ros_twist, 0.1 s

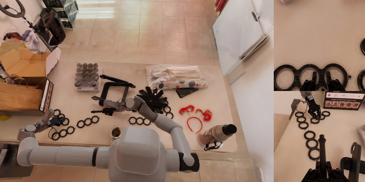R 317 257 155, -6 84 -54, 99 10 5, 15. L 278 614 16, 53 -41 -74, -62 -79 0, 21. Camera -19 -2 1242, 42 2 -91, 5 -100 0

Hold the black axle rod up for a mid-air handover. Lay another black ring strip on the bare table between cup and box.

right_twist: {linear: {x: -0.002, y: 0.002, z: 0.005}, angular: {x: 0.00, y: 0.00, z: 0.00}}
right_gripper: {position: 0.000}
left_twist: {linear: {x: 0.000, y: 0.000, z: 0.000}, angular: {x: 0.00, y: 0.00, z: 0.00}}
left_gripper: {position: 0.024}
